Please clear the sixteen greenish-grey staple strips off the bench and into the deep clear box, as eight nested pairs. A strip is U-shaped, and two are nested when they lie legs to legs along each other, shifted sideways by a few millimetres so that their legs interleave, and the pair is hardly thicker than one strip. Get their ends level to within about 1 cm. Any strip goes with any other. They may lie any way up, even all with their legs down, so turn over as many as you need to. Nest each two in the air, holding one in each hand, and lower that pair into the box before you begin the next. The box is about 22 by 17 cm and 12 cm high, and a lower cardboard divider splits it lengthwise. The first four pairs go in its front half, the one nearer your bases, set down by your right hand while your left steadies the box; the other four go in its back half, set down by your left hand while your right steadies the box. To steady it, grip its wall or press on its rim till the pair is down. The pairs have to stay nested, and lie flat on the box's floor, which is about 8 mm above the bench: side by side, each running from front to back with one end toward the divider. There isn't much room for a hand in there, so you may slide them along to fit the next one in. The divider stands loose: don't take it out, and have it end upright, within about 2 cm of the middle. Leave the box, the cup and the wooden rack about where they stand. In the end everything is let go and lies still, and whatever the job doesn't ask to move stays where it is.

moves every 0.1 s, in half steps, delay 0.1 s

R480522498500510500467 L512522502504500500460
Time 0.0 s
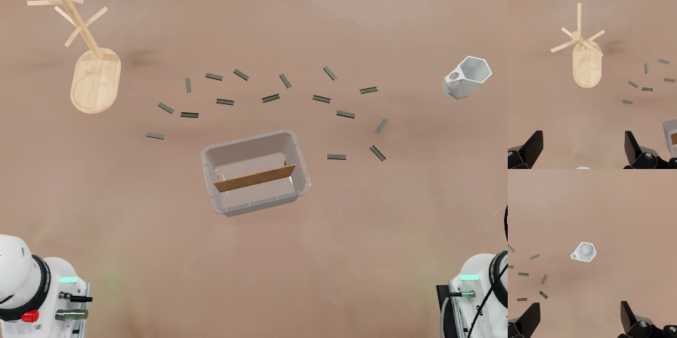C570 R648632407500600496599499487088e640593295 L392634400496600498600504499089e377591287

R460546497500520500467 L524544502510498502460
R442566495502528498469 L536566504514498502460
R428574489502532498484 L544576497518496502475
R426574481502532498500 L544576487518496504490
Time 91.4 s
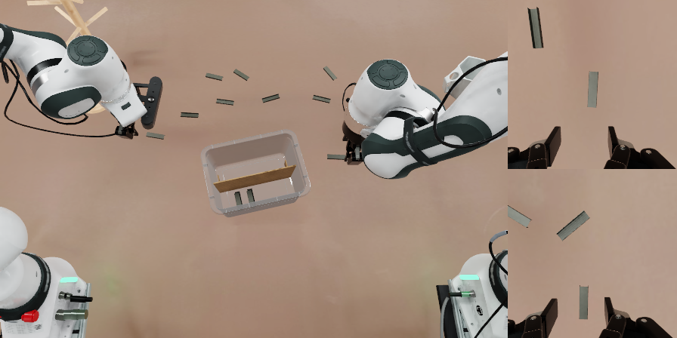C570 R559750354500600500498500400056e616598300 L418750374497600507487506401056e364601309

R498532500500508500500 L520544488486510494500
R500530500498506500500 L520542488486510494500
R500526500 L520536486488510494500
R498520500 L520532484488508494500
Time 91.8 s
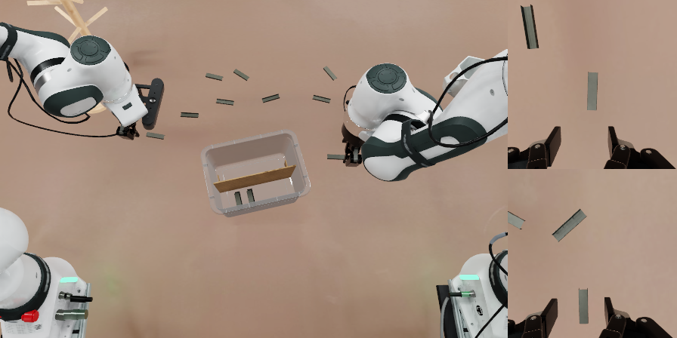C570 R559752354499600500495500400056e615599302 L418753374497600505485505401056e362603312

R498516500 L518526484488508494500e468532536
R496514502 L518524484490506496500
R496512502 L518522484490506494500
R496512502 L520522484490506494500
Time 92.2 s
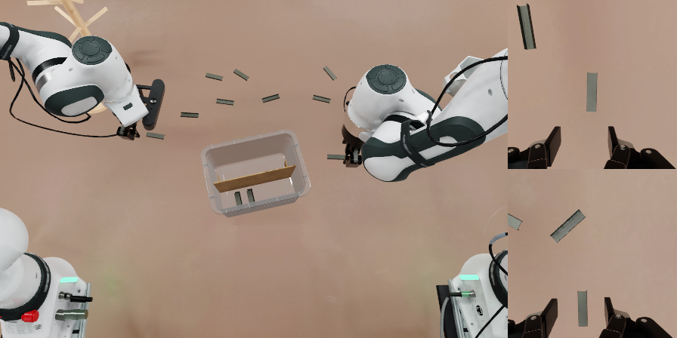C570 R559753354500600500495500400056e614599303 L418754374497600504484504401056e361604314

R496512502 L518520484490504494500
R496510502 L516516486492504494500
R498506502 L512512490494502496500
L506506494
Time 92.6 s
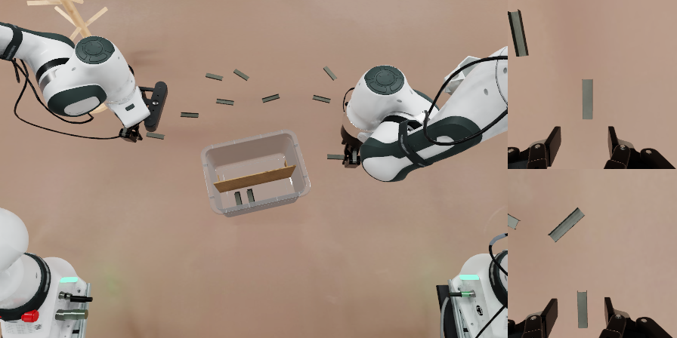C570 R558754354500600499494499400056e614600304 L420756373499600501482501402056e360606316

hold
L496496500
R502496498 L494494500
R502496498 L494496498
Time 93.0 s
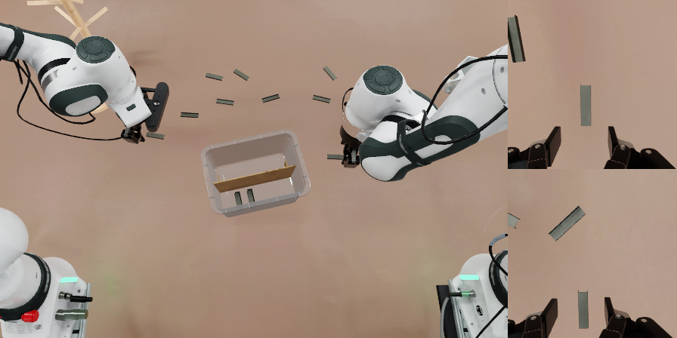C570 R558755354500600499494499400056e613600304 L421757372500600499482499402056e358608318

R502496498 L496496498
R502496498 L496498498
R502496498 L496498498
R502496498 L496498498
R502496498 L496498498
R502496498 L496498498
R502496498 L496498498
R502496498 L496498498
R502496498 L496498498
R502496498 L496498498
R502496498 L496498498
R502496498
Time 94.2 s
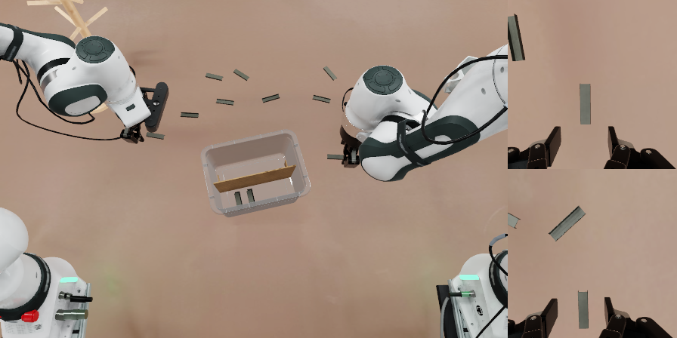C570 R558755354500600499494499400056e613600304 L421756372500600500481500402056e358608317

R502496498
R502496498
L504500500
L504500500
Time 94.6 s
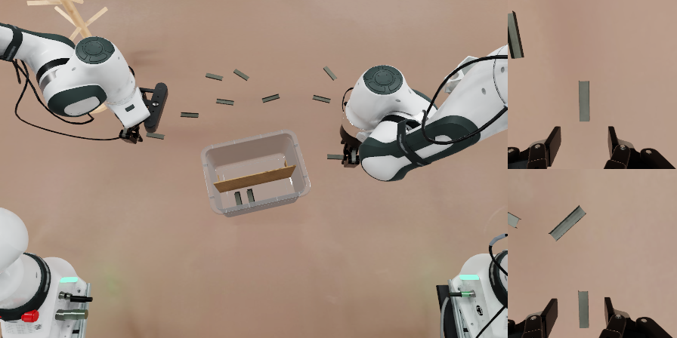C570 R558755354500600499494499400056e613600304 L420756372499600500481500402056e359607317

R502500496 L504502500
L504502500
L504502500
hold
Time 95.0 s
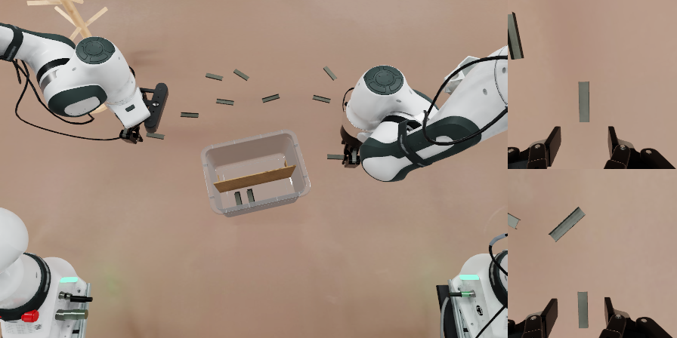C570 R558755354500600500494500400056e614600304 L420756372499600500481500402056e359607317

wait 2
R506506500 L502506502
R512512500 L502510502
R514512500 L502508502
R516516504 L502510502
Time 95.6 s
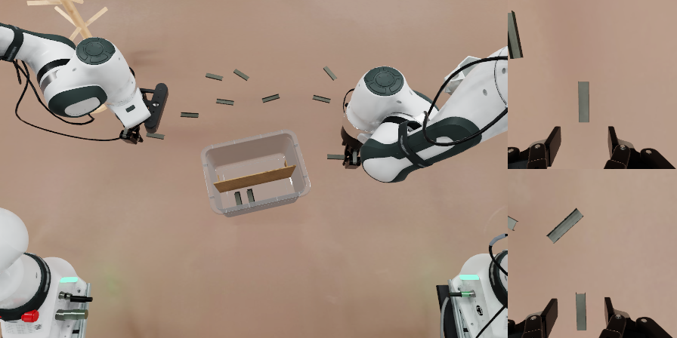C570 R559755353500600499494499400056e614600304 L420757372499600500482500402056e359607317

R516518506 L504510502
R516520508 L504512502
R512518508 L504510502e482516514
R508520508 L506514502e480520518
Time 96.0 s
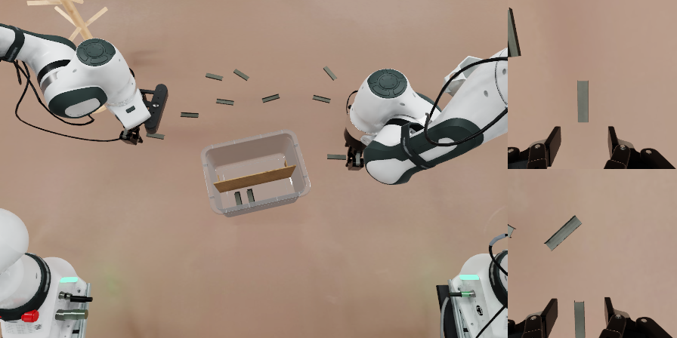C570 R561756353500600499494499400056e614600304 L420757372498600500482500402056e359607317

R502522508 L506518502
R500524508 L508520500
R500526508 L508522498
R498526508 L510520498496500494500
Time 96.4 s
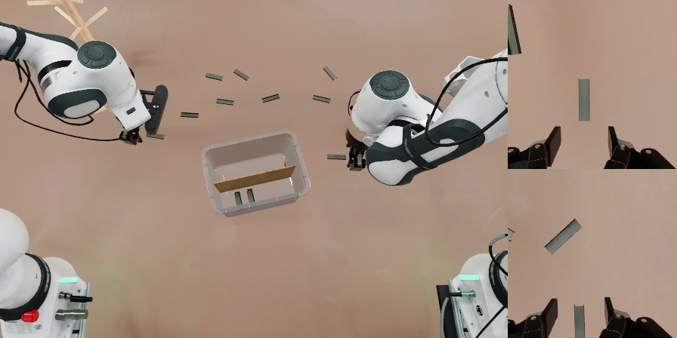C570 R562757353500600500494500400056e614600304 L419758372497600502482501402056e359608318

R498526508e478516516 L510520500496500494500
R496526508e478516516 L512516502498500494500
R494526508 L514514502
R492524506 L514514502e476524522
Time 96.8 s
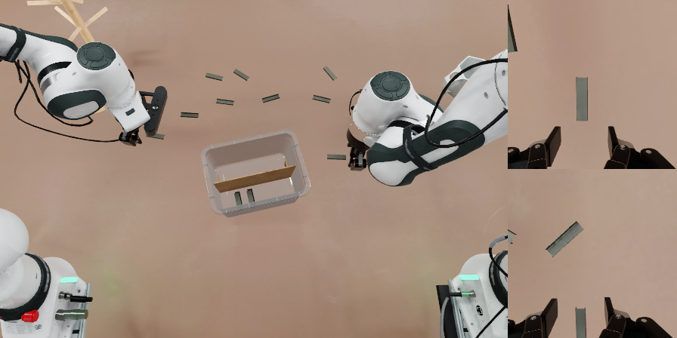C570 R563757353501600500494501400056e613600304 L419759372498600501482501402056e359608318

R492524506 L514512502e476524520
R494524506 L514512502
R496518506 L510508504
R494510508 L504502506
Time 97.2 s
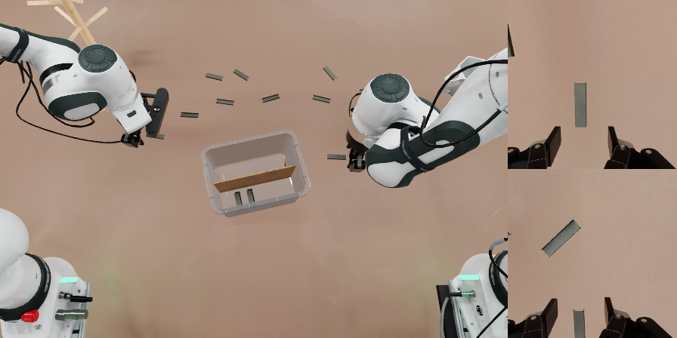C570 R563759353500600500493500400056e612601305 L420760371499600501482501402056e357610320

R494502508 L498500506
R494498506 L494496502
R498496502 L494494500
R502496498 L494494498
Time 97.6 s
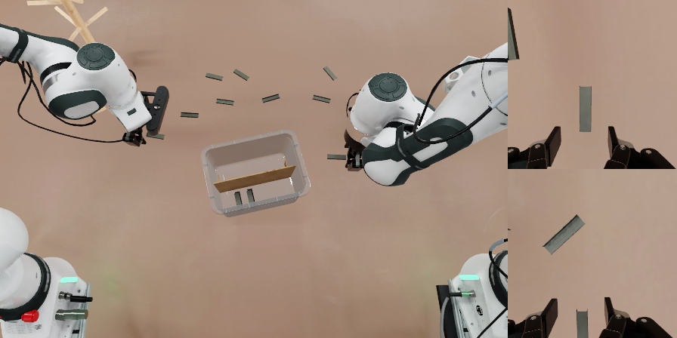C570 R562760354499600500494500400056e611602307 L421761372502600500483501402056e355612321

R504496496 L496496496
R504496496 L496498496
R504496496 L494498498
R504496496 L494498498
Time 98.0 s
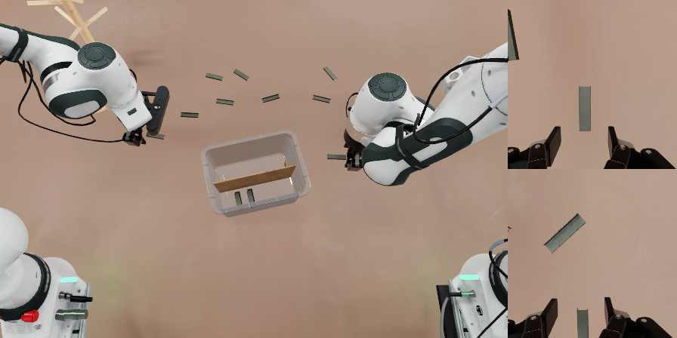C570 R561760354499600500494500400056e611602307 L421761372501600500482500402056e355612321

R504496496 L496498500
R504496496 L496498500
R504496498 L496498500
R502496498 L496498500
R502496498 L496498500
R502496498 L496498500
R502496498 L496498500
R502496498 L496498500
R502496498
R502496498
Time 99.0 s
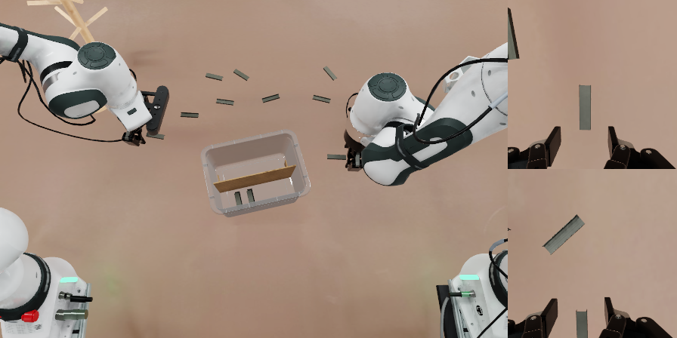C570 R562760354500600499494499400056e611602307 L421760372500600500482501402056e355612321

R502496498 L498500496
R502496498 L500502496
R502496498 L500502496
hold
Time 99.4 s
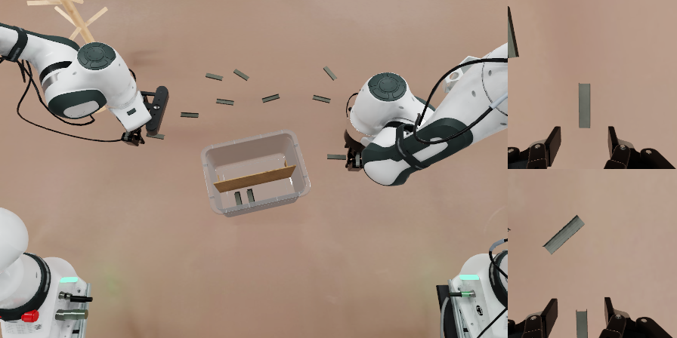C570 R562760354500600499494499400056e611602306 L420760372500600501482501402056e355611321

hold
hold
hold
hold
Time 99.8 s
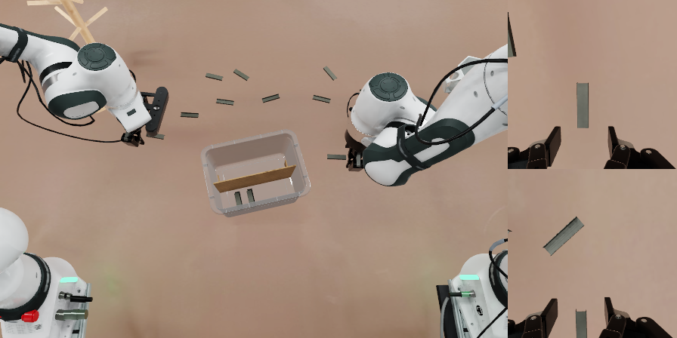C570 R562760353500600499494499400056e611602306 L420761372500600500482500402056e355611321

hold
R498502502500500500460 L502500502500500500460
R498502502500500500460 L502500502500500500460
R498502502500500500460 L502500502500500500460
R498502502500500500461 L502498502500500500460
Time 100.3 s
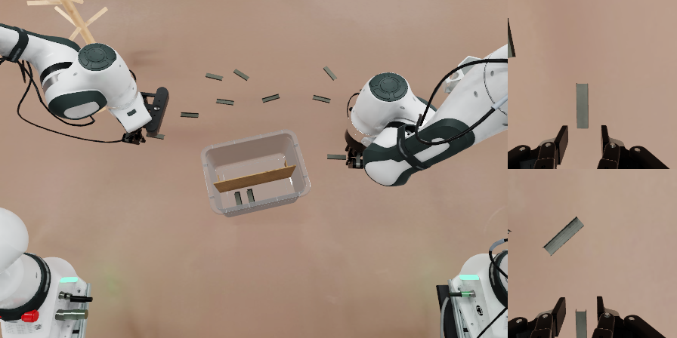C570 R562760353500600499494499400031e611602306 L420761372500600500482500402033e356611321

R498502502500500500476 L502498502500500500475
R498502502500500500487 L502498502500500500485
R498502502500500500488 L502500502500500500487
R498502502500500500488 L502500502498500500487
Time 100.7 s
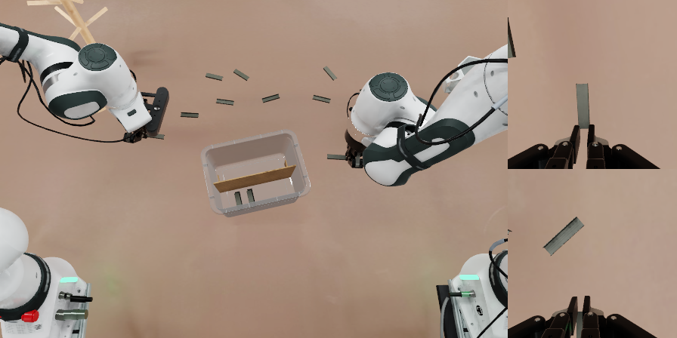C570 R562760353500600500494499400011e611602306 L420761372499600501481501402013e356611321

R498502502500500500488 L502500502498500500487
hold
hold
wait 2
R498458500496502500490 L504456504508500496490
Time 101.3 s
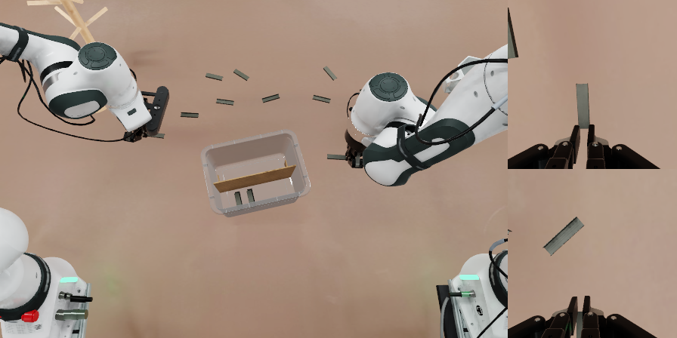C570 R562760353500600500494499400011e611602306 L420760372500600501481501402013e356611321

R498414500492502502490 L508410512518500494490
R500372498484504504490 L512370532532500492490
R504342498482504506490 L505352544544502493490
R512330496480504508490 L497358554550502495490e566408359
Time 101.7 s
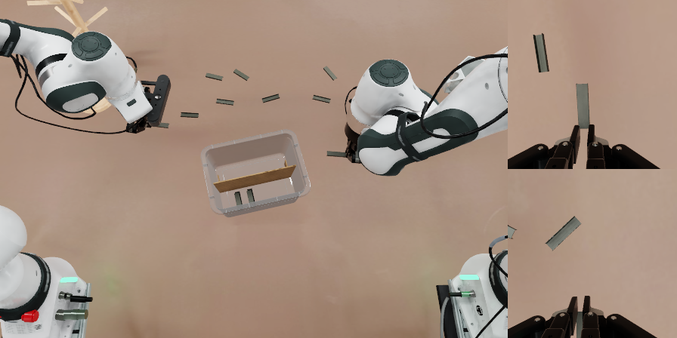C570 R561751353499600493492493401011e615598301 L426748377506600508482509402013e357606314

R514332494480504508490 L497372560552500497490e582424371
R514340492478504508490 L503384566550498497490
R512348494478504506490 L511390572548496493490
R512354496476504506490 L517390576548496493490
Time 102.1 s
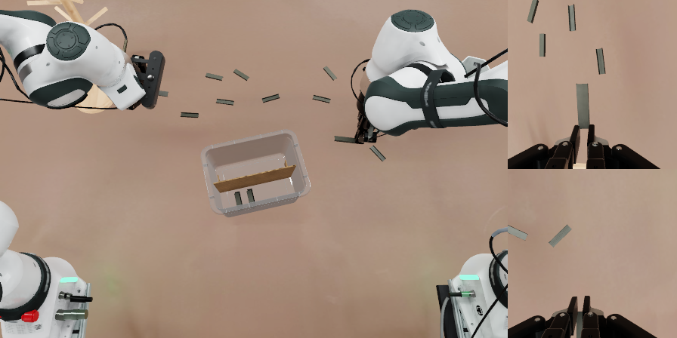C570 R562726352496598481490481402011e625592288 L429726389510594533481535408013e365595297

R510356500476504506490 L519392578548498491490
R512356504476506506490 L525388582548498491490
R512356506476506506490 L533382586548500489490
R512356506476506506490 L555380571548500487490
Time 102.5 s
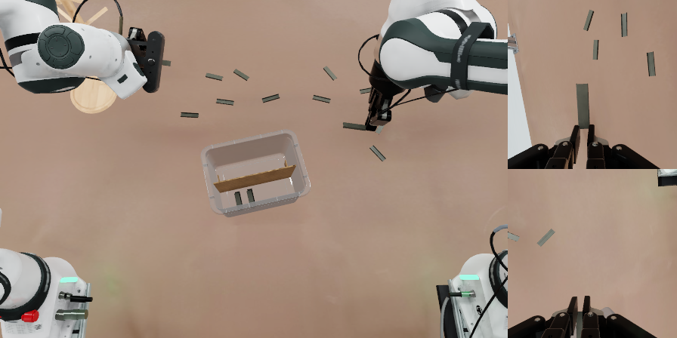C570 R563704349494595469488468406011e630590281 L434710400513583555483556419013e372592289

R510356506476506506490 L577380555548502485490
R508372508480506506490 L588402525542502487490
R508388510482506506490 L588422505538500489490
R508402510484508504490 L582436491534500490490e496498488
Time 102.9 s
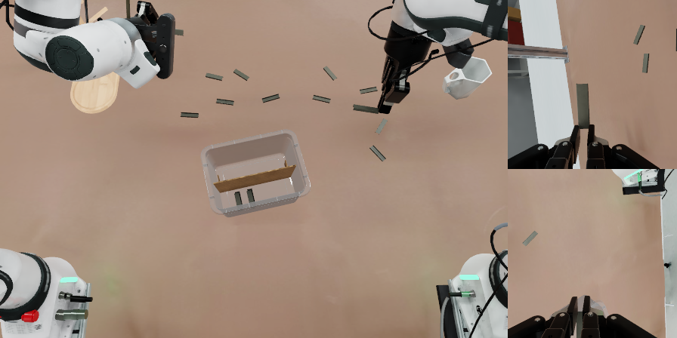C570 R563683348490590457488456411011e632590279 L445694408517567572486574435013e374592288

R508434510488508502490 L558454489524500490490e490498492
R508436512488508500490 L556454485524502488490
R506432512486508500490 L552452485526502488490
R506420512484510498490 L562448481530502488490
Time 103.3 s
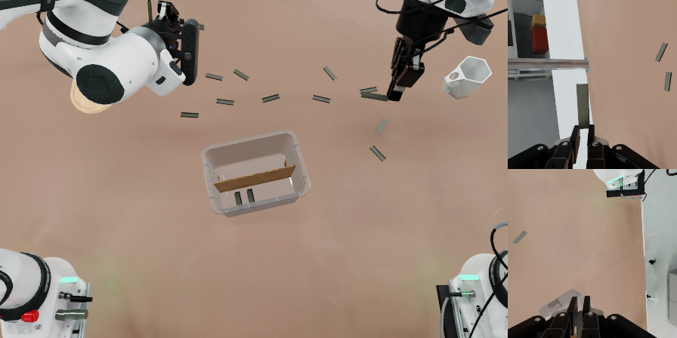C570 R564671347488587451489450414011e633590280 L457688406518556581488583445013e377591287

R502438518488510498490 L554454479524504488490
R502436520486510498490 L560454475524504488490
R500436520484510498490 L560452475526504488490
R500426520482512498490 L568448475530504486490
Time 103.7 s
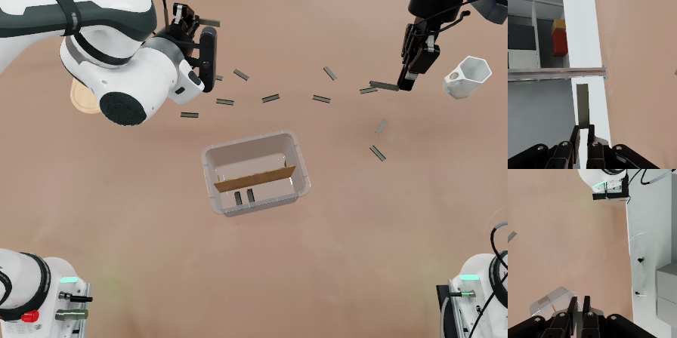C570 R565659346487584447489445417011e633590280 L466682404519545587490589456013e379591286

R498444526486510496490 L554460479524504488490
R498442528484510496490 L560462477524504488490
R498438526482510496490 L562464481526504490490
R498426526480512496490 L572460481530504490490
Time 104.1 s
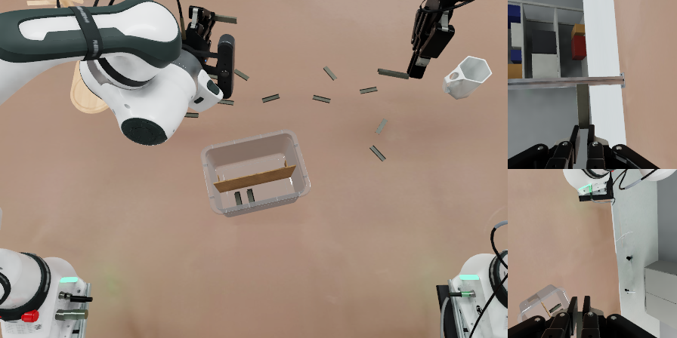C570 R566648344486580441489440421011e632590283 L476675400521534592493594467013e381591284

R500444530484510496490 L562470485526506490490
R500440530486510496490 L570466487528506490490
R498436526484510496490 L576464489530506490490
R496426522482510496490 L584456487532504490490
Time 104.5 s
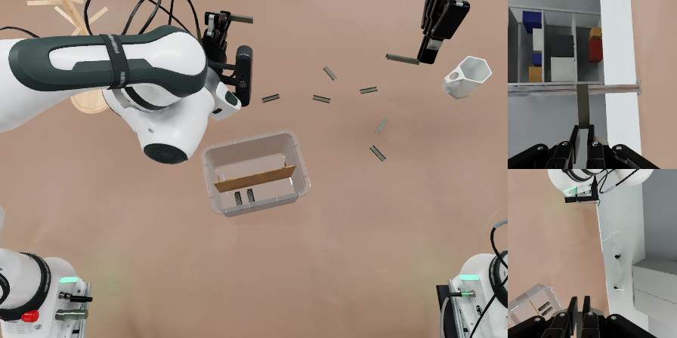C570 R566637344484575436488434426011e631591287 L485670396522522595496597478013e387591282

R496442526486510496490 L572464491526506492490
R484464516488510494490 L576464489528506492490
R470486502488510494490 L578462489528506490490
R460496485486510494490 L584456487532504488490
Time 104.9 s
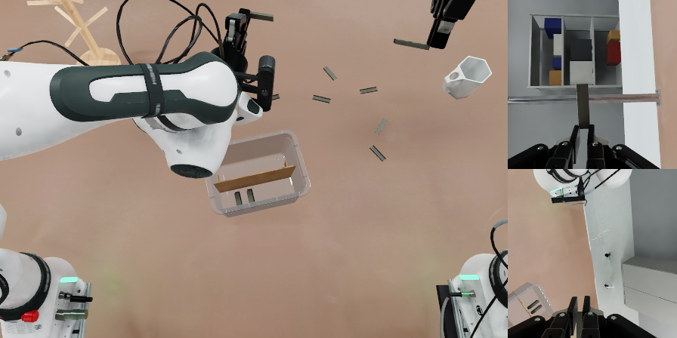C570 R565627343483571432488430430011e630592290 L495665393522510597498600491013e396593279

R464502490488508494490 L570466489526506490490
R476508498492506492490 L572466483526506490490e562522487
R486512508494506492490 L572466477528504490490e560524489
R492512512496508494490 L576458471530504488490
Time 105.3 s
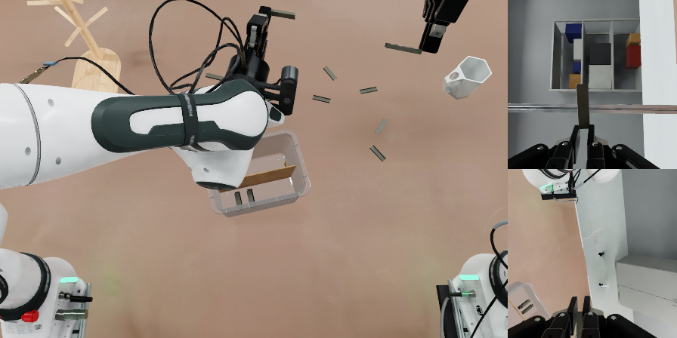C570 R562625339483569430488428432011e629592290 L505659389523496597500600504013e404595276

R494512516496508494490 L558470483524504490490
R494512516496508494490 L552474475524504490490
R494512516496506496490 L548472467524504490490
R494510514498504498490 L553466451528504488490
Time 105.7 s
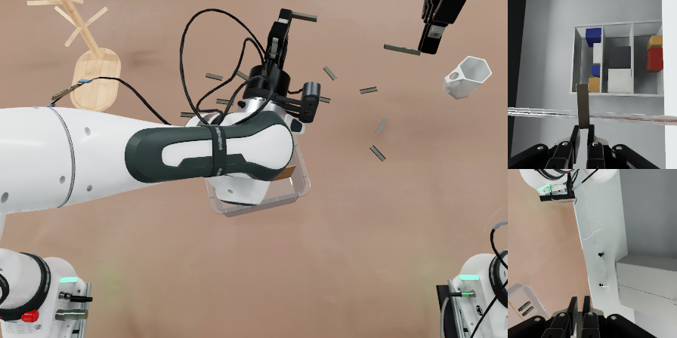C570 R561626339483568429485427433011e629592291 L514654383523483596503598517013e411598274

R496504512 L545472459522504490490
R496498508 L541474449524504488490
R498494504 L537474443524504488490
R498494502 L535472432528504488490
